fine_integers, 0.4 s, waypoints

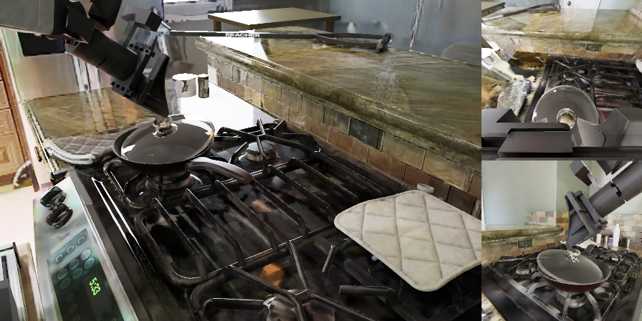R 374 219 172, 79 14 -60, 16 -99 -1, 63. Camera 136 -523 445, 45 77 -45, 86 -50 0
37434,21936,17201,-27328,-2176,-13580,6315

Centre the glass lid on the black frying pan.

37812,21425,14469,-27636,-2583,-13167,6262
